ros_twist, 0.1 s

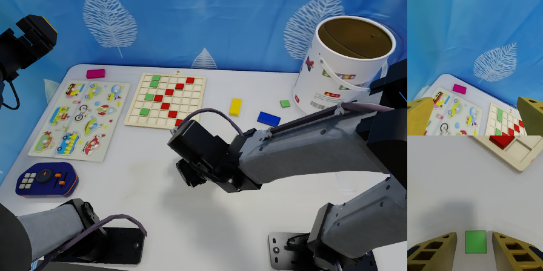R 192 33 17, 46 35 -82, 60 -80 0, 38. L 350 374 254, 95 9 -29, 20 -89 41, 94. Camera -79 -21 555, 55 5 -84, 4 -100 -4

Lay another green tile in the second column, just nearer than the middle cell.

right_twist: {linear: {x: 0.000, y: 0.000, z: 0.000}, angular: {x: 0.00, y: 0.00, z: 0.00}}
right_gripper: {position: 0.039}
left_twist: {linear: {x: 0.000, y: 0.000, z: 0.000}, angular: {x: 0.00, y: 0.00, z: 0.00}}
left_gripper: {position: 0.094}
